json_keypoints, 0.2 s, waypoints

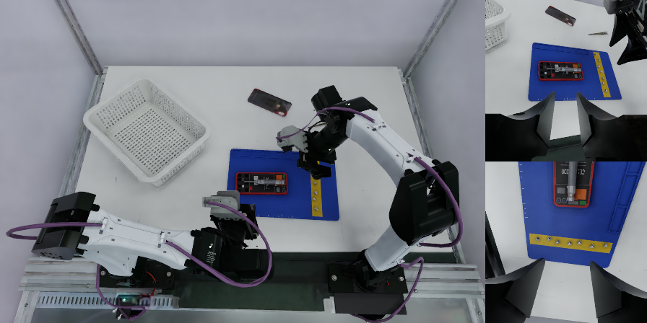R 282 -169 125, -2 37 -93, 100 1 -2, 70. L 136 19 184, 96 -18 -21, -12 -95 28, 36. Camera -157 15 946, 48 1 -88, 2 -100 -1
{"right": {"points": [285.1, -213.5, 236.0, 237.1, -169.2, 125.6, 327.3, -168.6, 123.6]}, "left": {"points": [20.8, 40.6, 208.8, 132.8, -7.7, 191.5, 139.3, 45.5, 175.6]}}

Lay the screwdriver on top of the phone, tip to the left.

{"done": true}
